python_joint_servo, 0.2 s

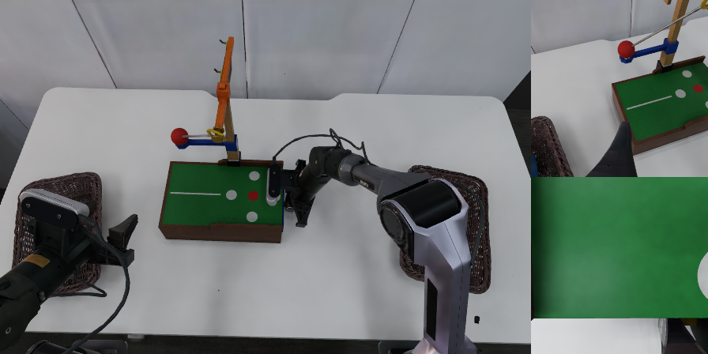R joints 24 125 -77 18 40 -76, 365 -85 42, 1 27 -96, 100 -4 0, 16. L joints -16 34 -30 -6 32 6, 219 231 320, 80 -28 -53, -33 -95 0, 69. Camera -20 -15 884, 48 -1 -88, -1 -100 1
right.servo_j([0.424, 2.177, -1.352, 0.310, 0.689, -1.334])
right.gripper.move(0.016)
left.servo_j([-0.281, 0.596, -0.529, -0.100, 0.557, 0.112])
left.gripper.move(0.069)

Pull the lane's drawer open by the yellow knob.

right.servo_j([0.420, 2.173, -1.344, 0.312, 0.687, -1.340])
right.gripper.move(0.006)
left.gripper.move(0.070)
